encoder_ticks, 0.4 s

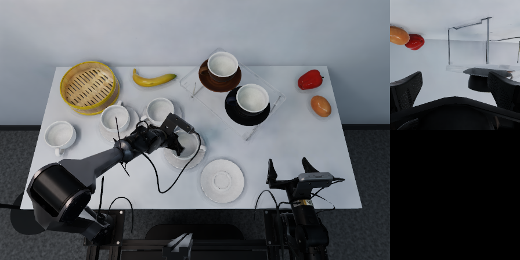R joints 1 1 3 2 19 -4, 180 -291 144, 95 2 -31, -4 100 -4, 99. L joints -37 95 -48 -1 19 2, 295 77 64, 36 -26 -89, 60 80 1, 8. Camera -6 -1 881, 37 0 -93, 0 -100 0
2064,2058,2078,2073,2262,1997,99,1626,3125,1500,2036,2268,2067,8

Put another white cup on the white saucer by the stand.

2064,2058,2078,2073,2262,1997,100,1625,3124,1502,2037,2267,2064,34
